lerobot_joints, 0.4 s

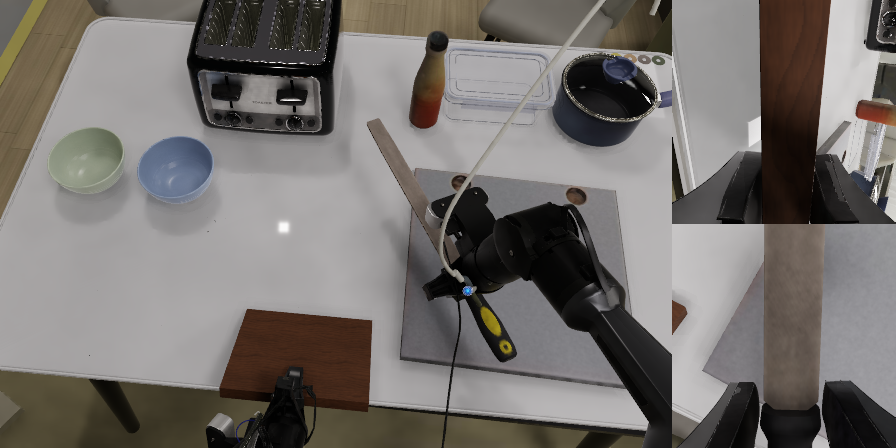R joints 18 93 -72 1 60 -5, 324 -156 166, 20 11 -97, 45 -89 -1, 30. L joints -92 100 -30 82 60 117, 191 68 82, 85 -8 -51, 51 -2 86, 18. Camera 6 3 866, 49 3 -87, 6 -100 0
{"right_j1.pos": 18.3, "right_j2.pos": 92.7, "right_j3.pos": -72.1, "right_j4.pos": 1.4, "right_j5.pos": 60.4, "right_j6.pos": -4.7, "right_grip.pos": 36, "left_j1.pos": -92.3, "left_j2.pos": 99.9, "left_j3.pos": -29.9, "left_j4.pos": 82.0, "left_j5.pos": 59.6, "left_j6.pos": 116.6, "left_grip.pos": 22}

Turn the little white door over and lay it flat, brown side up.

{"right_j1.pos": 18.3, "right_j2.pos": 92.7, "right_j3.pos": -72.1, "right_j4.pos": 1.4, "right_j5.pos": 60.4, "right_j6.pos": -4.7, "right_grip.pos": 0, "left_j1.pos": -92.8, "left_j2.pos": 101.6, "left_j3.pos": -29.6, "left_j4.pos": 81.8, "left_j5.pos": 61.2, "left_j6.pos": 116.2, "left_grip.pos": 69}
